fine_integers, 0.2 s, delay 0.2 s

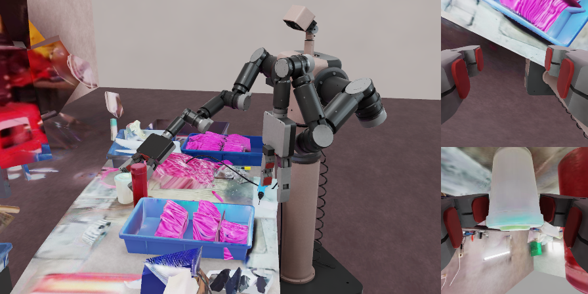R 771 -91 76, 76 36 -55, -41 91 2, 56. L 343 412 202, 1 -3 -100, -2 -100 3, 106. Camera 996 1677 874, -32 -88 -34, -94 34 0
77145,-9073,7560,-4440,21190,2697,5580,34321,41159,20201,31091,-265,225,10584

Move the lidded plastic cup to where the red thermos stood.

77136,-9159,8202,-4429,21227,2672,213,34350,41177,20204,31093,-249,224,10600
